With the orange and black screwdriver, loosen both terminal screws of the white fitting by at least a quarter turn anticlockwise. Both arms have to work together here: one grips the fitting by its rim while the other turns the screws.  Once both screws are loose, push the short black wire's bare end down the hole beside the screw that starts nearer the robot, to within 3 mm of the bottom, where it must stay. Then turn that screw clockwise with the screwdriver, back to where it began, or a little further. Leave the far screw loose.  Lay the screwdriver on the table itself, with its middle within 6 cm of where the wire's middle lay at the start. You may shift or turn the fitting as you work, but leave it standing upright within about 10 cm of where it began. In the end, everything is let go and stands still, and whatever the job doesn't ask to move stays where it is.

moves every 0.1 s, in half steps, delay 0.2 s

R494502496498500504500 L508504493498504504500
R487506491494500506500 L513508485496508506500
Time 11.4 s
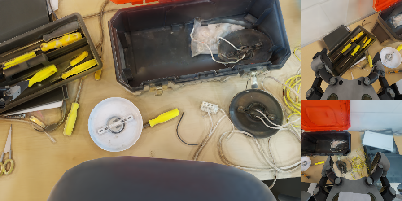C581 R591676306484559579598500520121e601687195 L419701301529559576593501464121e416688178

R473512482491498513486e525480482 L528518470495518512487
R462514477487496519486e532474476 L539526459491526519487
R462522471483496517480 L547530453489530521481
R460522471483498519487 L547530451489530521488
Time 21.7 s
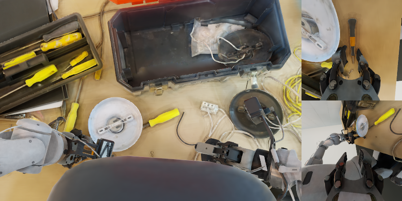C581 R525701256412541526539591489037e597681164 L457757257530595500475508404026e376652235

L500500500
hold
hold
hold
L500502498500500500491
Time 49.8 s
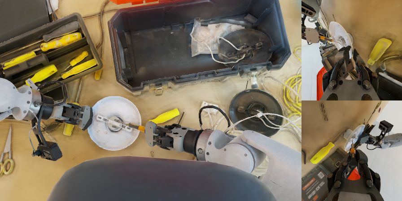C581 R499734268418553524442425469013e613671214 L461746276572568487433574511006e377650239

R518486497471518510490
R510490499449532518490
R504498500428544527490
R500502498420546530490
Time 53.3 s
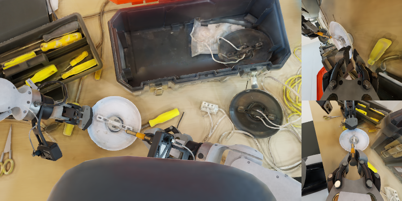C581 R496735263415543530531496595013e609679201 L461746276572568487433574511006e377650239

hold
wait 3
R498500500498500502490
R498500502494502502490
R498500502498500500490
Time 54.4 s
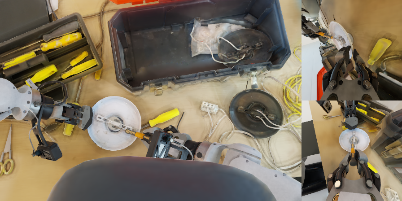C581 R495736263415543529529492595013e609679202 L461746276572568487433574511006e377650239

R500498500557466480490
R500498500535478487490
R500498500510494497490
hold
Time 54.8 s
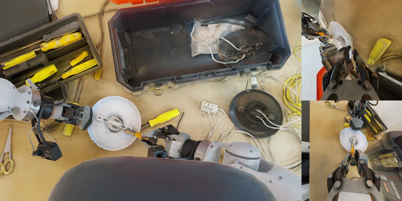C581 R495736264414544527509461592013e609678204 L461746276572568487433574511006e377650239

hold
R500498500512492497490
R500498500526484492490
R500500500539476487490
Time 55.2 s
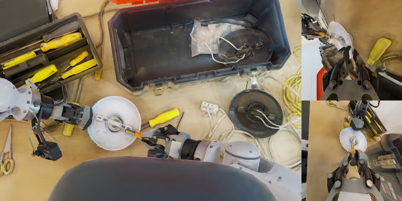C581 R495736263414544527507459591013e610678205 L461746276572568487433574511006e377650239

R500500500547472485490
R500500500549470482490
R500500500551470480490
R500500500551470480490
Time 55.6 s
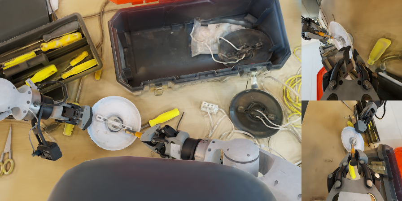C581 R495736264414545524484431571013e610676208 L461746276572568487433574511006e377650239

R500498500551468482490
R500498500529482490490
R500498500506496498490
hold
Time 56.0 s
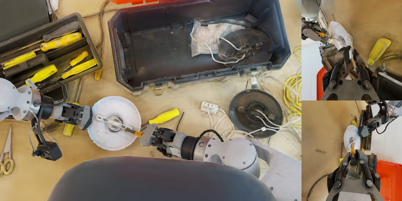C581 R495736264415548523464416541013e611675211 L461746276572568487433574511006e377650239

hold
R500498498486506505490
R498498498473512512490
R498498498475512510490
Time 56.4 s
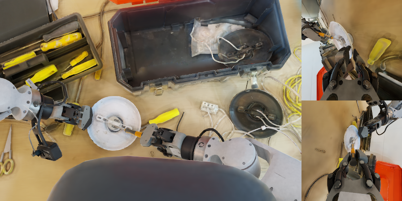C581 R495736264415548522466418545013e611675211 L461746276572568487433574511006e377650239

R498500498482510507490
R498500498502500500490
R498500500518492495490
R500500500522486492490
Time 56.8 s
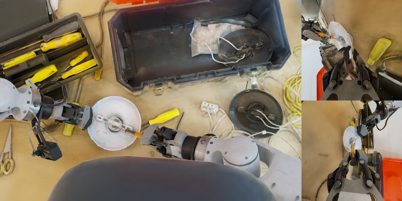C581 R495736264414546522472422555013e611675211 L461746276572568487433574511006e377650239

R500500500522486492490
R500500500527484490490
R500500500531482490490
R500500500539476485490
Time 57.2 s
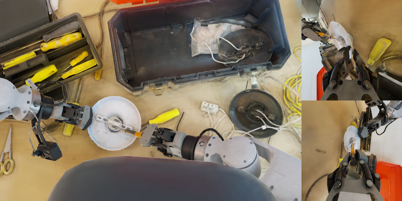C581 R495736264415548522462415537013e611674212 L461746276572568487433574511006e377650239

R500500500545472483490
R500500500549470482490
R500500500551470482490
R500500500551470480490
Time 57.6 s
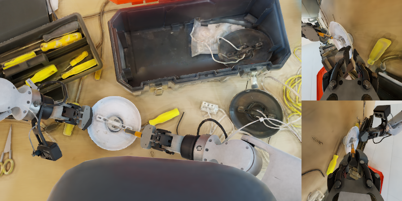C581 R496736264416551521448414501013e612672215 L461746276572568487433574511006e377650239

R500500500551470480490
R500500500529482490490
R500500500508496497490e501490514
Re501492510
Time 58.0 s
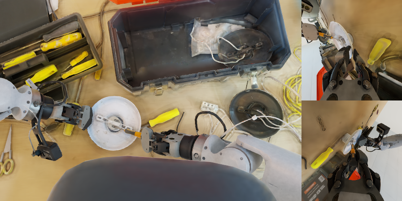C581 R496736264418554522442426465013e612670218 L461746276572568487433574511006e377650239

hold
hold
hold
R502498500 L500500500500500500509
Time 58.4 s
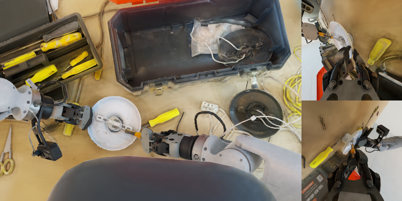C581 R496736264419554522442427464013e612669219 L461746276572568487433574511006e377650239

R504496500
R512492497494504502490 L500500500500500500514
R518490495490506505490e515472507 L500500500500500500508
R524488492480510507490e518468503 L496498500500500500513
R529488492474514508490 L494496500500500500508
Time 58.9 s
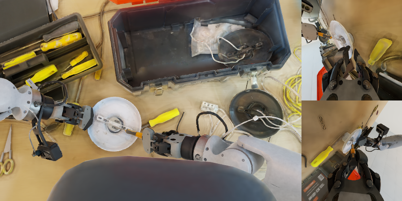C581 R497734264418552522443424469013e614668218 L462746276573567487433574511016e377650239

R531486492471518510490 L480484503500500502509
R529488490469518512490 L467472508
R535488487471516510490 L479462512503500510500
R541486485473516510490 L499460508505500516500
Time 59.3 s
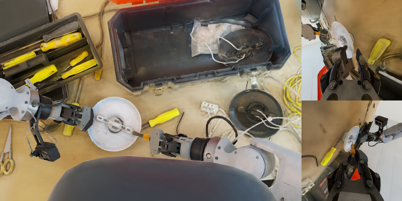C581 R502731262416550521447415492013e617663215 L459743276572568486433574511025e376648239

R555484480476514508490 L530458502508504522500
R566484475480510505490 L544464501508504526500
R561486480486508503490 L548466501507504520500
R563486479490508503490 L548470501507504518500
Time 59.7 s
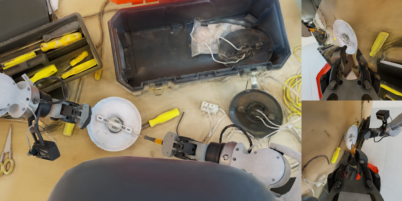C581 R511727258415548520453412511013e622657208 L462737276560579488422562513026e375644239

R566484475490506505490 L546474501508504522500
R574486475488508503490 L554470500508506522500
R547494485492506501490 L534478500505504512500
R547492483492504501490 L538486499505504512500
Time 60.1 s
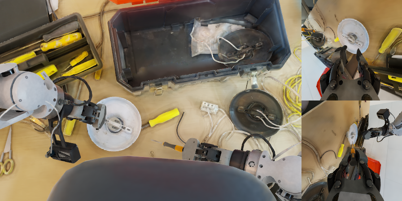C581 R523724254414547521457412520013e626648200 L471732275547588490414548517026e378645245

R556484474490504503490 L542494501506502522500
R572484475488508501490 L564486495508506522500
R547490485492506501490 L540490497505504512500
R547490485492504501490 L544498497505504512496
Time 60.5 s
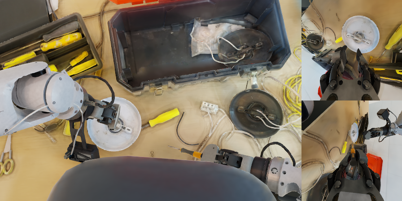C581 R532721251414546521459412525013e628641194 L478730275537592492410538519026e384647251

R557484478490506505490 L552510498505500520500
R573484477490508503490 L574508495505504520500e595504569
R549494484492506501490 L544506499503504512500e562490548
R547494485492504501490 L540506503505504516500
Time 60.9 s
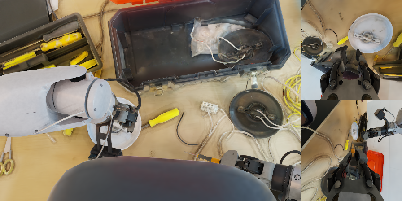C581 R543717246413545521463413533013e629633187 L491731273525597494406526522023e399648263

R555486478490504503490 L552512504508500522500
R569486477490508501490 L565510507510506527500
R555488482492506501490 L559518512510506525493
R541492487494504500490 L561524510510504521493
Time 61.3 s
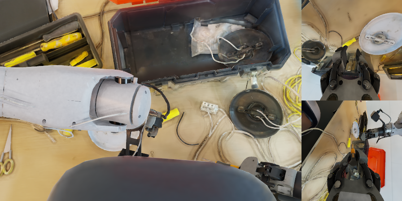C581 R553715243413545521466415539013e628627182 L502732271513599495404514524022e420638275

R529494490 L554524504507502520500e629466503
R516498495 L543530507507502512500e598482495
R506500498e500490506 L529536510506502506500
Re500492506 L517536507
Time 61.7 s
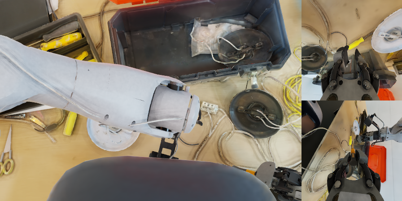C581 R559713241413545522467416542013e627623179 L513737271502600499404502526016e444631278

R502504496 L516530503
R502502498 L512524503500498502500e545488491
L508516503e545474491
L503510514504502504500
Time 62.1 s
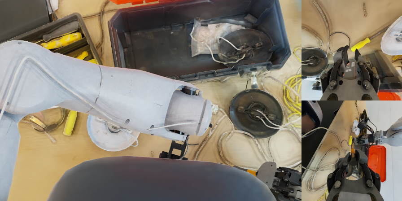C581 R559713241413545521467416542013e627623180 L517744270501600498403501526016e452632277

L501512512
L502512506
L502512504e526488492
L504512504e529484490
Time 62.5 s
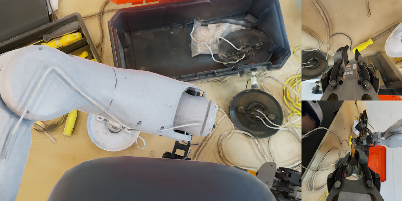C581 R559713241413545522467416542013e627623180 L518746271500600499404500527016e458630275

L501510512
L501508510
L500504506
L498502504
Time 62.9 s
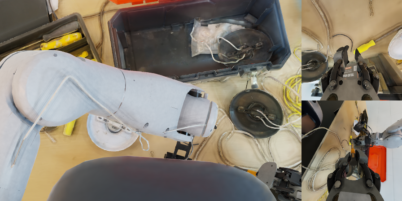C581 R559713241413545522467416542013e627623180 L519748271500600500404500527016e462629274

L498500504
L498500504
L498500504
L498500504
L498500504
L498500504
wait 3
L500506500
L500510500
L500512498
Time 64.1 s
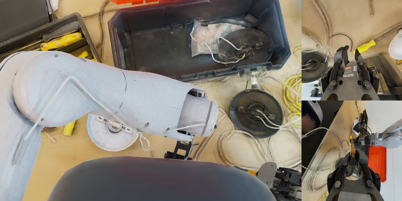C581 R559713241413545522467416542013e627623180 L519748272499600500404499526016e462629274

L502512496
L504512496e516500495
L504512496e516500493
L502512500
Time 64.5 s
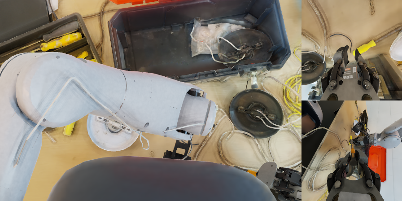C581 R559713241413545522467416542013e627623180 L519750272500600500403500526016e462630274

L502512500
L502512496
L502512494
L502514494
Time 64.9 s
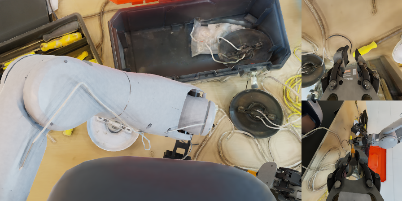C581 R559713241413545522467416542013e627623180 L519752273499600500403499526016e464631273

L504512496
L504512498
L504512496
L502512494
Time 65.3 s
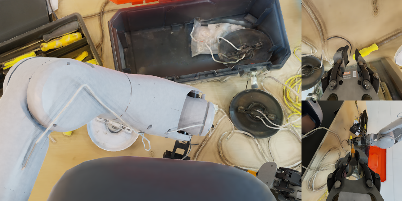C581 R559713241413545522467416542013e627623180 L518754273499600500403499526016e464633273

L504510496
L504508498
L504506496
L502506494
